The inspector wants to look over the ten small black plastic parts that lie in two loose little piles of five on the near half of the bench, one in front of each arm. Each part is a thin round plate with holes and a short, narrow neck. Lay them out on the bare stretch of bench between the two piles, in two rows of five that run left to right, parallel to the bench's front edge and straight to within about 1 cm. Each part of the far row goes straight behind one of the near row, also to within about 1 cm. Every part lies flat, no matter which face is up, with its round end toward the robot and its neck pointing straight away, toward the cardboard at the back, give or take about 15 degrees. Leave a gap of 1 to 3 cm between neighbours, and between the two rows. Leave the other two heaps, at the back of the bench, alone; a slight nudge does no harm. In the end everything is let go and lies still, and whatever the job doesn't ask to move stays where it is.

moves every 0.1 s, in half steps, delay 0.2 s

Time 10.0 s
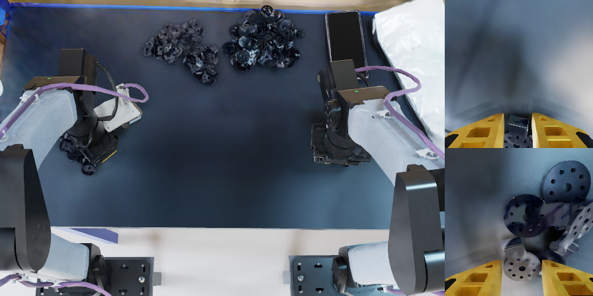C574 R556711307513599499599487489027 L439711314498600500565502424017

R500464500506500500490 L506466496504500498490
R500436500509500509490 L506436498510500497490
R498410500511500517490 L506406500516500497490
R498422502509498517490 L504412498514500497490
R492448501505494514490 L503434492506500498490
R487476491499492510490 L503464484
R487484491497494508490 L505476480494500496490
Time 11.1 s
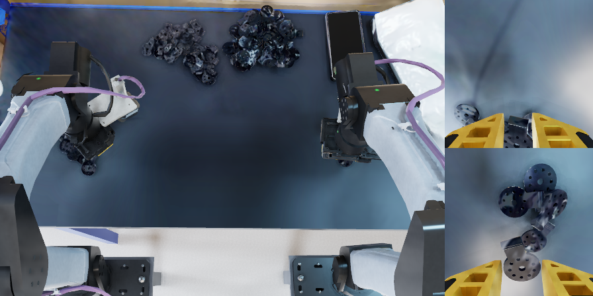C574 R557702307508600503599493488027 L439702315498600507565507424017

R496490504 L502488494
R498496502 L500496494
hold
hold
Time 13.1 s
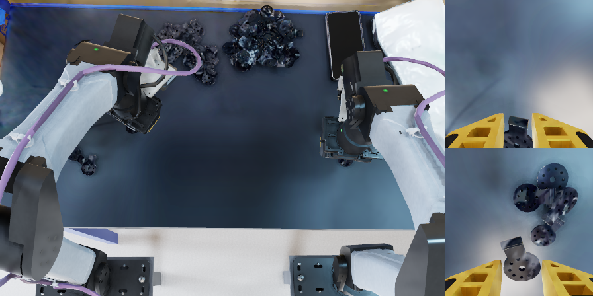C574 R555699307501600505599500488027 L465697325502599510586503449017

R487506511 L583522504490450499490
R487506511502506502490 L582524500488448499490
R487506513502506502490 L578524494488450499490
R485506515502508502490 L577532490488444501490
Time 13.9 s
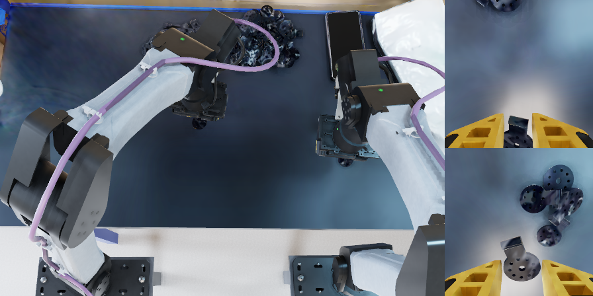C574 R553698308500600506599501486027 L494698326504600508599497486017

R485512513500510502490 L506582496487468511490
R483512513500510502490 L502564502491480509490
R483510513500510502490 L502546506496486506490
R483510513500510502490 L505532508500490504490
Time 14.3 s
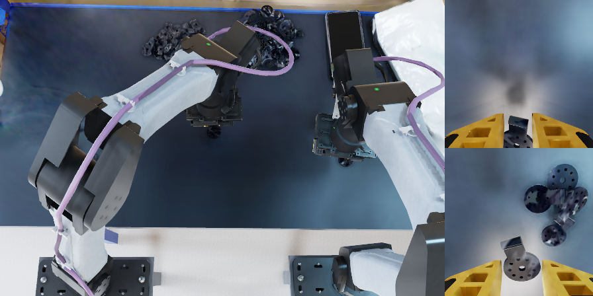C574 R551699308500600506599501483027 L496707324499600500600501503017

R483510513500510502490 L507526510502492502490
R483512513500508502490 L507526510502494502490
R483512513500508502490 L505526510502494502490
R485512513500508502490 L504524506
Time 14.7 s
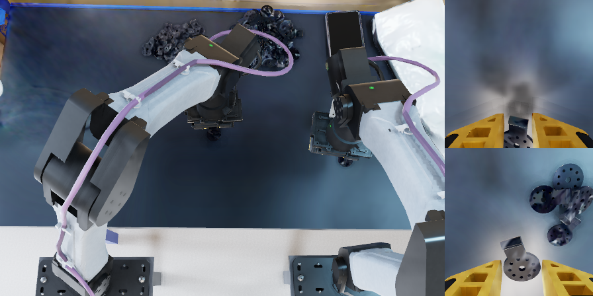C574 R549699309500600506598501481027 L496708324499600500600501505017

R483512513500510502490 L500518504
R483510513500510502490 L498510502
R483512513500510502490 L498504500
R483510513500510502490 L496504498
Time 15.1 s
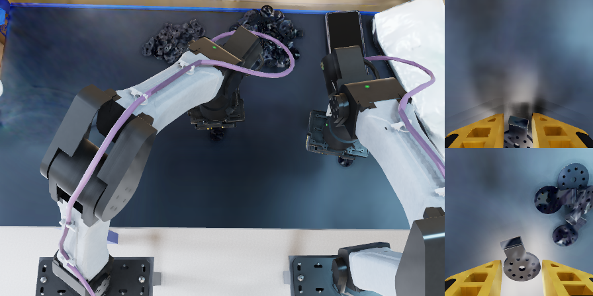C574 R548699309500600506598501478027 L497710325500600500600500506017

R483512511500510502490 L494502498
R483512511500508502490 L494502496498502502514
R483512511500508502490 L494502496498502502512
R483512511498510502490 L496482498502502500509
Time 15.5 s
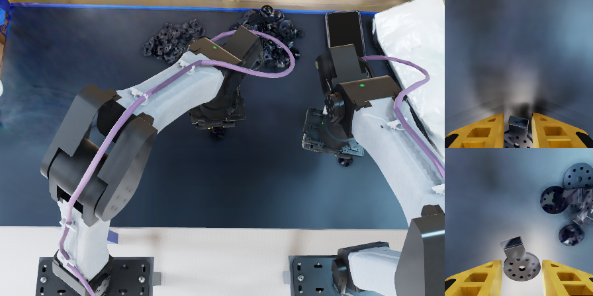C574 R547699310500600506597502476027 L497710325500600501600500507018

R483512513500510502490 L496460498504502498500
R457512517500508502490 L469454508506500498500
R431512519500508502490 L443448518506498498500
R411512519498508504490 L419446522506496498527
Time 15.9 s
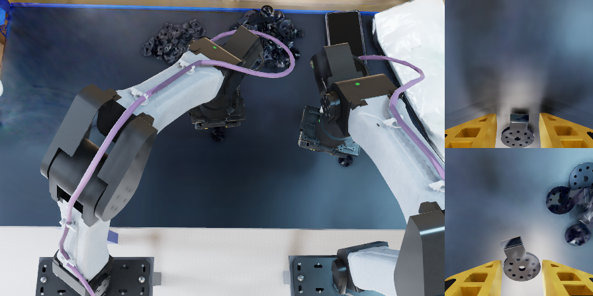C574 R544699311499600507596503473027 L497710325500600501600500507028

R409512517498512504490 L403452521506494500527
R411512511498514504490 L401460511502494502515
R408514505498516502490 L406466507502492502500
R408514497498516502490 L406466505502490500500
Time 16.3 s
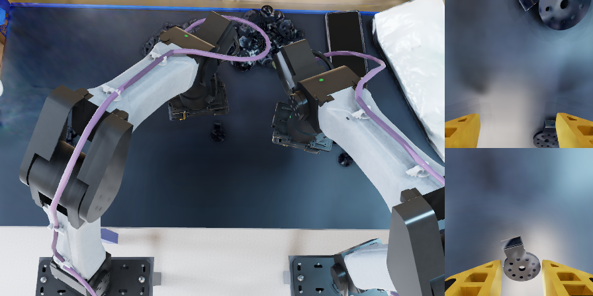C574 R528698313497600506597504474027 L484706331501600504599499515054

R409516493498514502490 L406466501502488500500
R413516488496514502490 L406466499504488500500
R413516484496514502490 L407466495504488500500
R414524480496514500490 L409468491504488500500
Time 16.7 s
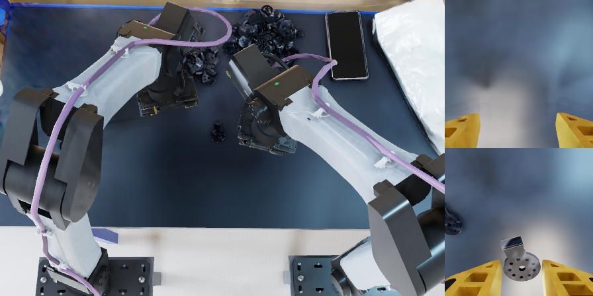C574 R515698311496600506596505473027 L471705333500600503597499523054

R416530472494514498490 L409468491506488500500
R426546471494512496490 L411468487506488500500
R434556475492512495490 L411470485506488500500
R459566485491512493490 L412470482506488500500
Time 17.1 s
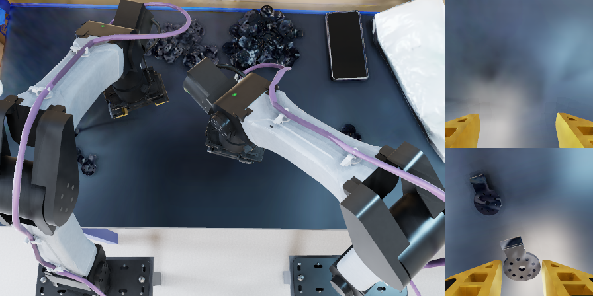C574 R502700307496600504596505472027 L457704332499600503594500534054

R478572496493510492490 L414472478506488500500
R490556501496510494490 L416472474506490502500
R494540500498508496490 L418472470506492502500
R498528498498506498490 L417472468508496501500
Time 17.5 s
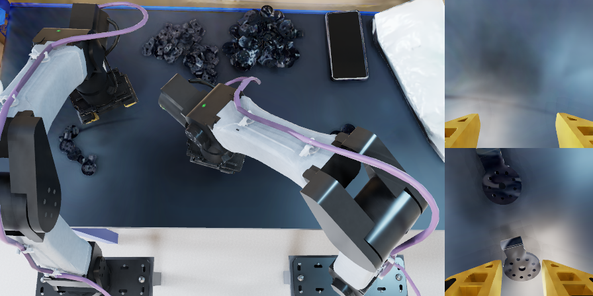C574 R497707305499600500595501469027 L443703330499600503590500544054

R500526496 L417474464506498502500
R502526494 L425460461510502503500
R502526494498504496490 L433446463512506505500
R503524492498502496490 L458450473510508503500
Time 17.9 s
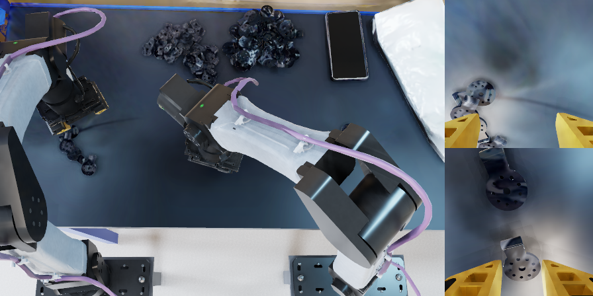C574 R496708306498600501595502468027 L428701324498600504587500550054

R505518492 L478462480506508504500
R505512492 L497480480500508500500
R504504496 L501484482498506500500
L501484482
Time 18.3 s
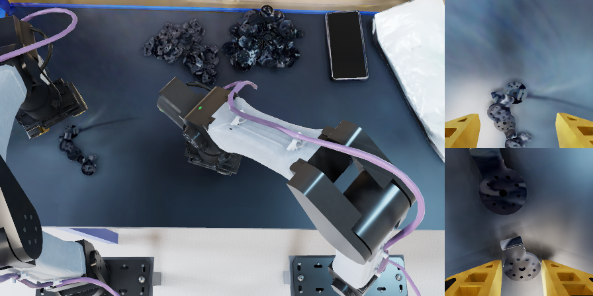C574 R497711305499600500594501467027 L425698324497600508587499549054

L501484482
R502500500500500498514 L499482486
R502498500500500498512 L499486490
R500478500502500502509 L498494494
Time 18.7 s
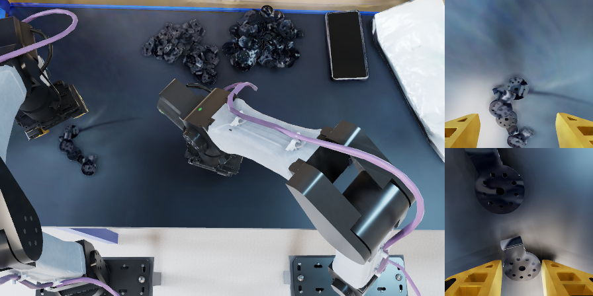C574 R497711305499600500594501467029 L425696322497600508588499547054

R500458500504500504500
R527450514506502504500
R552444526506502506500
R575448535506504506500
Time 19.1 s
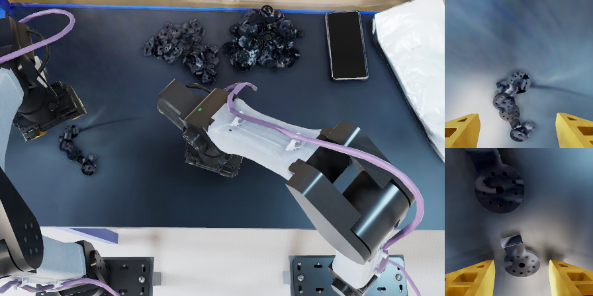C574 R497710304499600500594501467038 L424695321497600508588499547054

R597460537504506502500
R598472529502504498500
R594476519502502498500
R594474517504500500500
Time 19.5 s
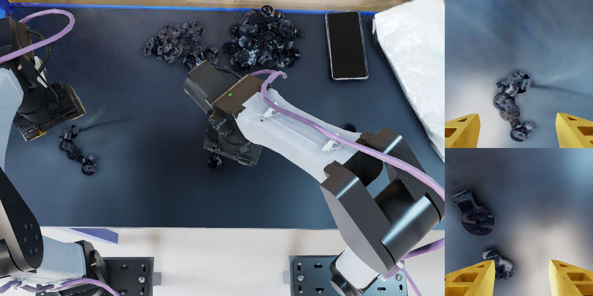C574 R508705311497600503592504461038 L424695321497600508588499547054

R593474515504500500500
R595474511504502500500
R595476505504502500500
R592478499504502498500
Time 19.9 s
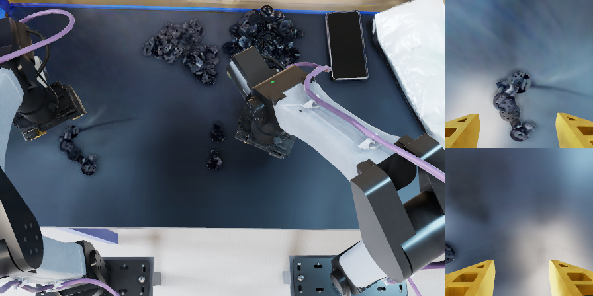C574 R524704314497600504589504455038 L424695321497600508588499547054

R594478493504500498500
R593478489504500498500
R595478485504500498500
R591478479504500498500
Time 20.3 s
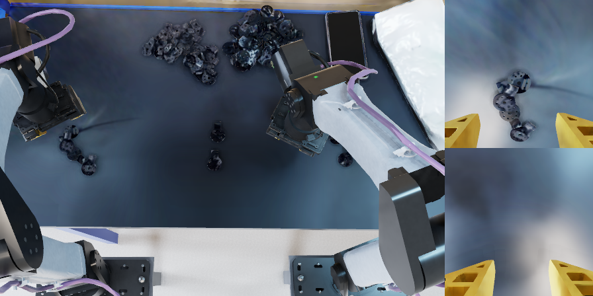C574 R537703314498600505587504450038 L424695321497600508588499547054

R582480476
R572482473502496498500
R560484475502494498500
R541486481502492498500
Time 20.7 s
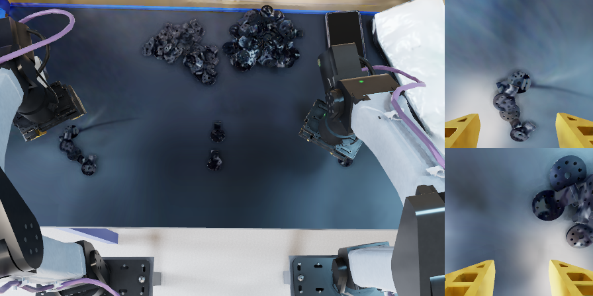C574 R550702311499600506584504446038 L424695321497600508588499547054

R533480482502492498500
R527476484504494498500
R527472484504496498500
R525474482
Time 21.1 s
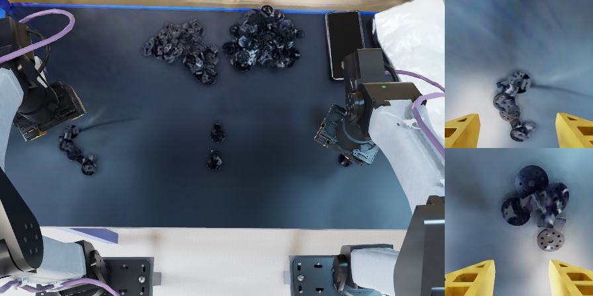C574 R555701310499600506585504447038 L424695321497600508588499547054

R523476482
R523478482502496498500
R523476484
R521476486
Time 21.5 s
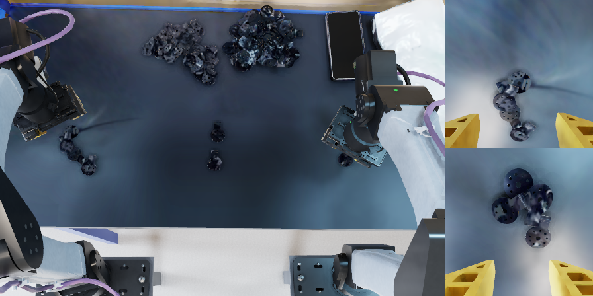C574 R558699308500600507585504447038 L424695321497600508588499547054

R515480489
R511482491
R510484493
R510484495
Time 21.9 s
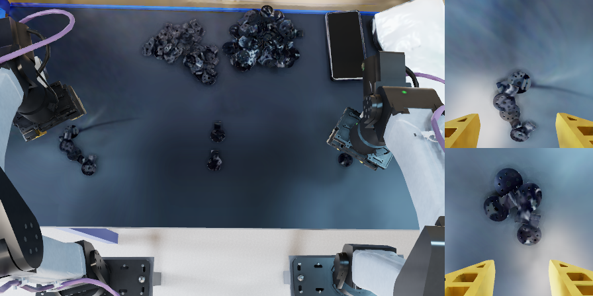C574 R559698307500600507585504448038 L424696321497600507588499547054

R510484495
R510484497506498498500
R508486497
R504492498
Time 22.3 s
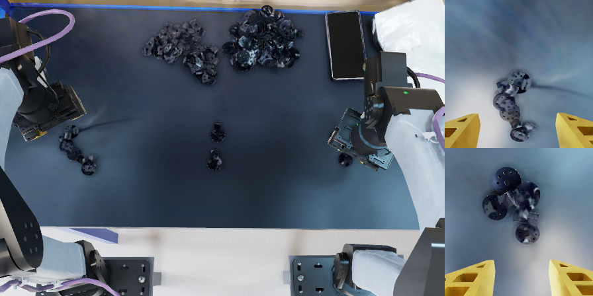C574 R560697307500600508585504448038 L424696321497600507588499547054

hold
hold
hold
hold
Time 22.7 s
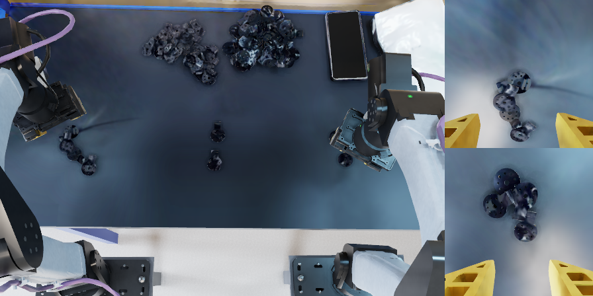C574 R560696306500600509586504449038 L424696321497600507588499547054

hold
hold
R500504500 L499510490500502500485
R500506500 L497520482498502500485
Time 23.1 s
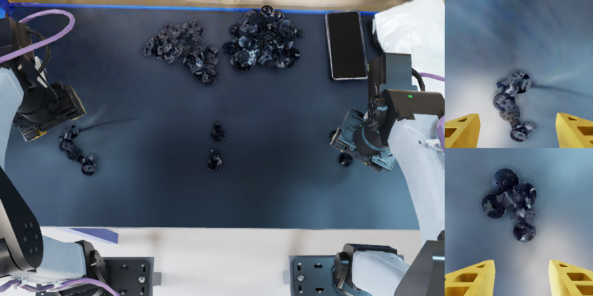C574 R560696306501600509586504449038 L424696321497600507588499547054

R500510500498502500500 L495532464496502498491
R500514502 L493536456496504498500
R500518502 L495538464496506498500
R502522502498500502500 L496536478498506500500
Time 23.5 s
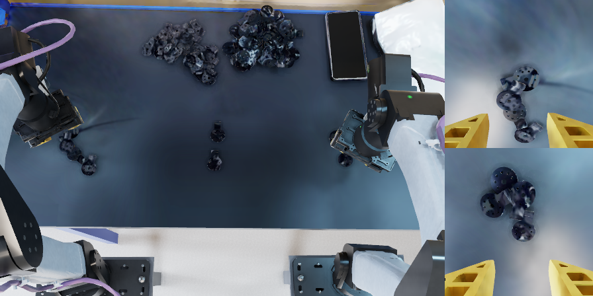C574 R560697306501600508586503449038 L424702315498600502588501548040

R502524506 L498518496502506502500
R501524510498500502500 L498508502504506502500
R499526510 L498504502
R497528510498498502500
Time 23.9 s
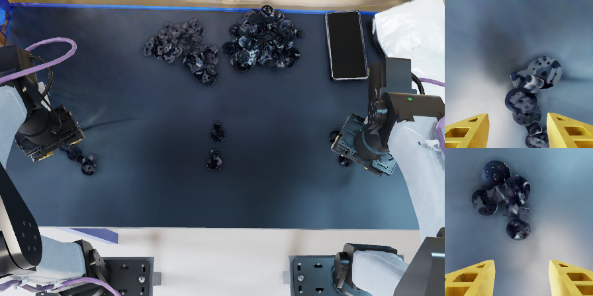C574 R561699304501600506586502448038 L423705313498600502588501547040

R497528510
R499530510498500502500
R499548510494500502500 L502514498498502500500
R497566510492500503500 L500528498496502498500
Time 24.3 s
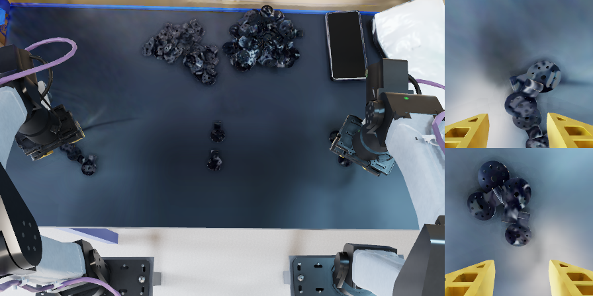C574 R561702305501600504586502449038 L423706313498600502589501546040

R497562510492500503500 L500534500
R497550512 L500534500494500498500
R497526518 L500520502
R497516514 L498508504
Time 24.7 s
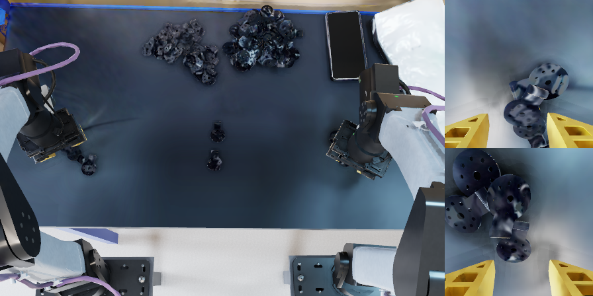C574 R561710304500600498586499448038 L423710313499600499589501545040

R497512510
R496512506
R496512506
R496512504
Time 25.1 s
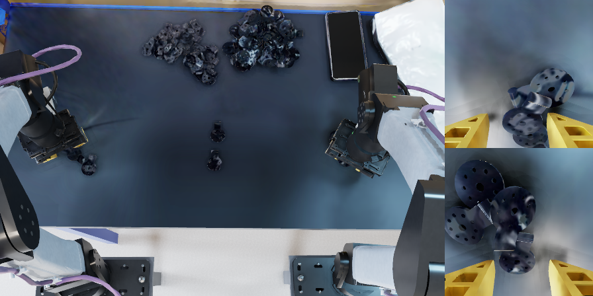C574 R561710305500600500586500448038 L423711313499600499589502545040

R496510502
R496506502
R496502502500500502477 L502502502500500500475
R496502502500500502477 L502502502500500500475
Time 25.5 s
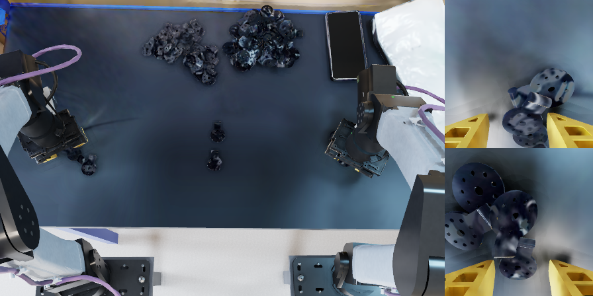C574 R561712305500600500586500448038 L423711313499600499589502545040

R496502502498500500487 L500502500500500500486
R498502502498500500489 L500502498498500500488
R498502502498500500489 L500502498498500500488
R498502502498500500489 L500502498498500500488
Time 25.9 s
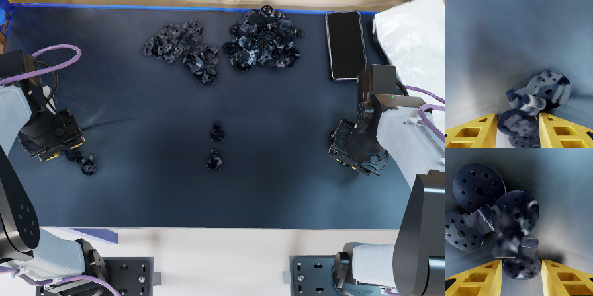C574 R561712306500600500586500448027 L423711313499600500589501545028

R497486492502500500490 L500482498502500502490
R497472484504500500490 L500464500504500502490
R499440482510500499490 L500434500510500503490
R497408482514500499490 L500406500514500505490
R497422484510498499490 L500412500512500505490
R497450486 L500436498508500503490
R499474490 L503468488
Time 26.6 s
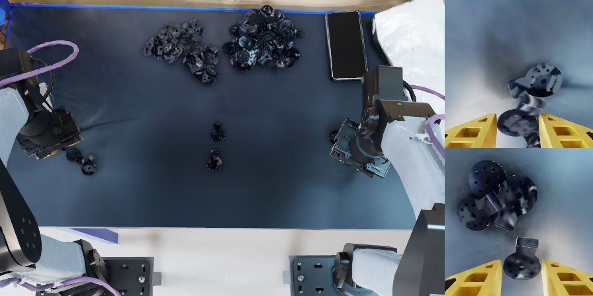C574 R561703305501600508586504449027 L423703315497600507589500545028

R499482492 L505478484
R500482496 L503478488
R498482498 L503478490
R500484502 L502478494
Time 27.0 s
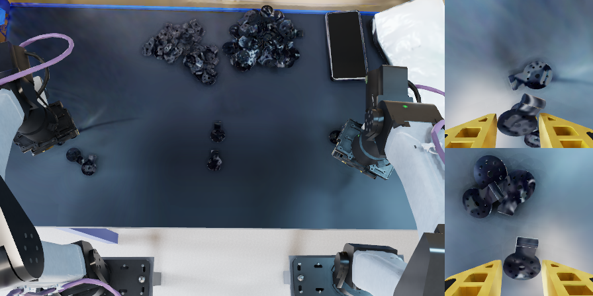C574 R561702303501600506586503449027 L423702314497600506589500545028

R500486502 L500482498
R500490502 L500488502
R500496502
R500498502
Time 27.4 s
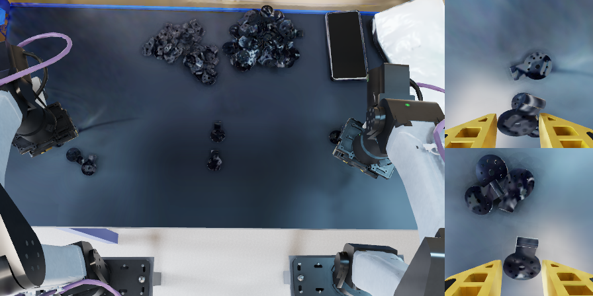C574 R561700303501600507586503449027 L423699313497600506589500545027

R500500502
hold
R473502514500498502490 L509502507
R448502526500494502490 L517502513
R424504532498486502490 L523502516
R416508530498482502490 L528502520
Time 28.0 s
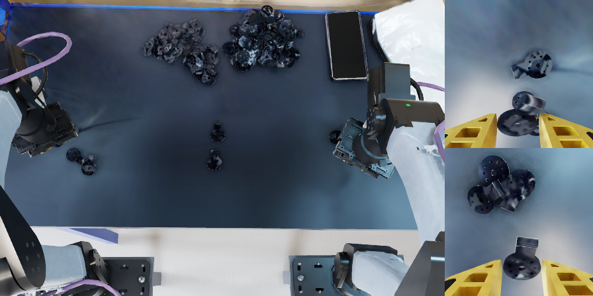C574 R558699305500600508588503452027 L424699314497600506589500545027

R416510524498478502490 L527506518498496498490
R415510522500472500490 L529508516498496496490
R413510518500468500490 L529514512496496496490
R413512516500466500490 L531518510494496496490
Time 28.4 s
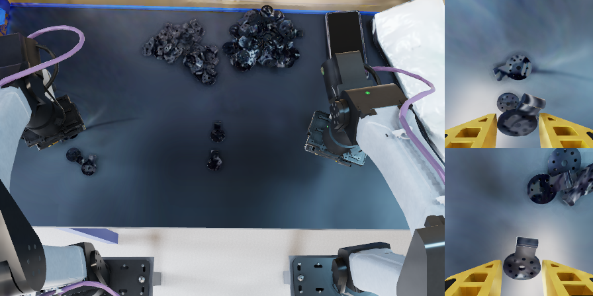C574 R545699308499600506595503467027 L428697317496600509590499543027

R413512510502466502490 L533518510494496496490
R412512509502466502490 L533516512494496496490
R412510501502464502490 L531516510494494496490
R410510499502464502490 L531516510494494496490
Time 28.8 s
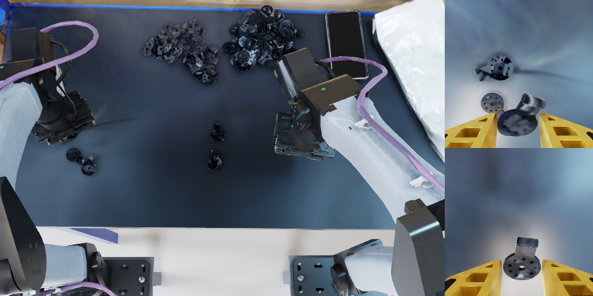C574 R530699308498600505600503490027 L433697319497600509590499543027

R411518493500468500490 L533518508494496496490
R411526487498474500490 L533518508494496496490
R421542484496482498490 L534518505494496496490
R431550483496490498490 L533518506494496496490
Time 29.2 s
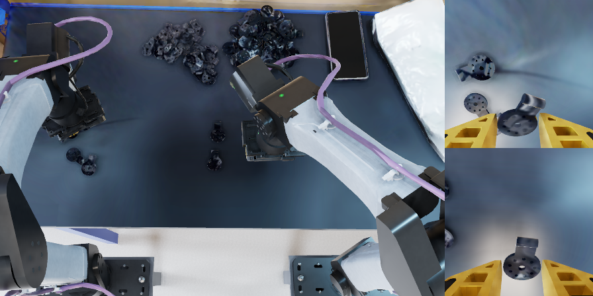C574 R518700306497600504600502508027 L437697321498600509591498542027

R455560493496500496490 L534518505494496496490
R472566502496504496490 L535518507494496496490
R484550507498508498490 L534518505494496496490
R488534505500506500490 L534518505492496497490
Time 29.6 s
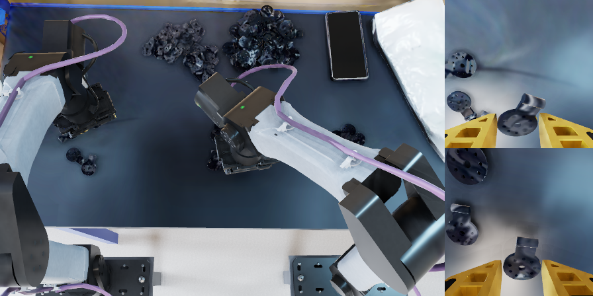C574 R511707304500600500599500515027 L442697322498600509591498542027

R492520503 L534518503492496499490
R494518500 L534518503492496499490
R496518498 L534520499492496499490
R496518496 L532520500492494499490
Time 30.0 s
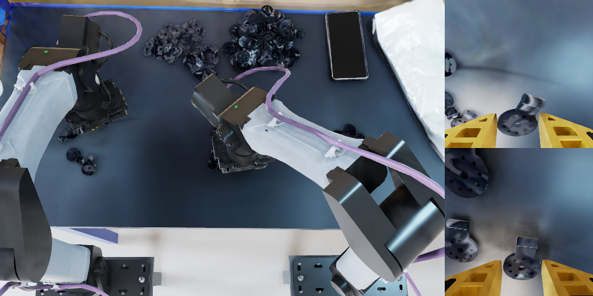C574 R510709305500600501599500514027 L447697324499600509591497541027

R498518496 L532520498492496499490
R500516494 L534520499494496498490
R504510494 L534518497494496498490
R504506494 L534520499492496499490
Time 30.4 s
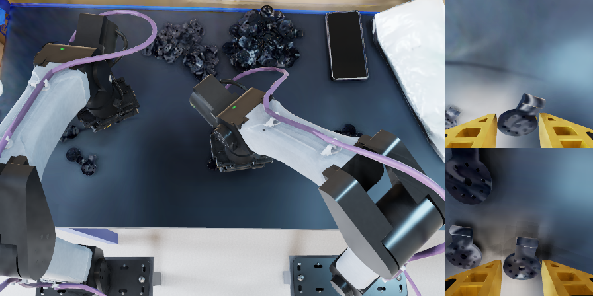C574 R509710305499600501599501512027 L452697324499600509591497541027

R504504496 L534518499492496499490
R502502496 L534520499492496499490
R502500498498500498514 L534520495492496499490
R502500498498500500512 L534520493492496499490
